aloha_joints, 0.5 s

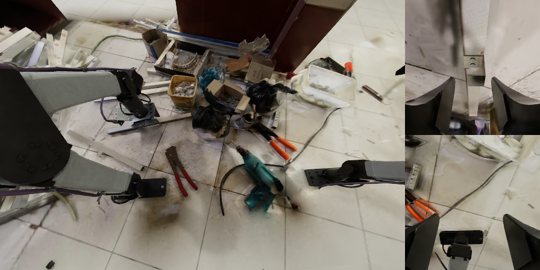R joints -12 85 110 -87 -5 -10, 273 -450 316, 48 -2 -87, -1 -100 1, 87. L joints -2 100 60 -50 0 -104, 297 355 27, -1 0 -100, 98 21 -1, 50. Camera 30 165 526, 35 -4 -94, -6 -100 3
[-0.035, 1.742, 1.042, -0.874, 0.002, -1.817, 0.58, -0.205, 1.484, 1.928, -1.519, -0.084, -0.174, 1.00]

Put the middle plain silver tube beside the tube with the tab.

[-0.037, 1.765, 1.016, -0.829, -0.006, -1.810, 0.58, -0.205, 1.484, 1.928, -1.519, -0.084, -0.174, 1.00]
